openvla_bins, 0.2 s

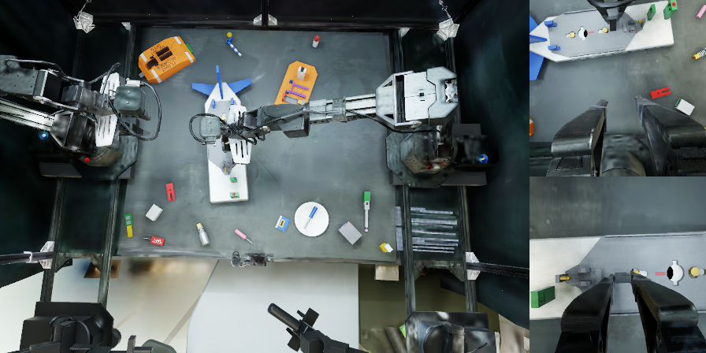R -112 -88 900, -54 18 82, -7 -98 18, 15. L -275 -118 741, 48 17 86, -2 98 -18, 27. Camera 963, 0 -18 -98

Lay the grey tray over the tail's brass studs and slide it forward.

128 133 127 128 129 126 0 128 128 128 128 128 128 109
